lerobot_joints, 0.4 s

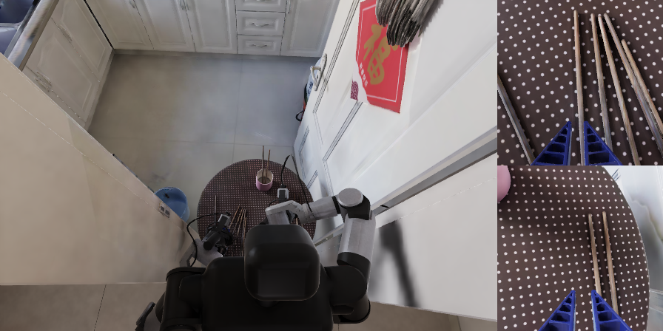R joints -75 -39 91 -117 -41 94 16, 336 -144 102, 45 -27 -85, -8 -96 26, 16. L joints 16 30 -27 -131 8 62 81, 256 147 43, 50 -24 -83, -44 -90 0, 13. Camera 37 37 1314, 39 0 -92, -2 -100 -1
{"right_j1.pos": -75.3, "right_j2.pos": -39.0, "right_j3.pos": 91.3, "right_j4.pos": -117.3, "right_j5.pos": -41.3, "right_j6.pos": 94.2, "right_j7.pos": 15.6, "right_grip.pos": 16, "left_j1.pos": 16.0, "left_j2.pos": 29.9, "left_j3.pos": -26.9, "left_j4.pos": -130.9, "left_j5.pos": 8.4, "left_j6.pos": 62.3, "left_j7.pos": 80.9, "left_grip.pos": 13}

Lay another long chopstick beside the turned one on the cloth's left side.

{"right_j1.pos": -75.3, "right_j2.pos": -39.0, "right_j3.pos": 91.3, "right_j4.pos": -117.3, "right_j5.pos": -41.3, "right_j6.pos": 94.2, "right_j7.pos": 15.6, "right_grip.pos": 16, "left_j1.pos": 16.6, "left_j2.pos": 27.2, "left_j3.pos": -28.0, "left_j4.pos": -127.1, "left_j5.pos": 4.9, "left_j6.pos": 59.4, "left_j7.pos": 80.0, "left_grip.pos": 12}
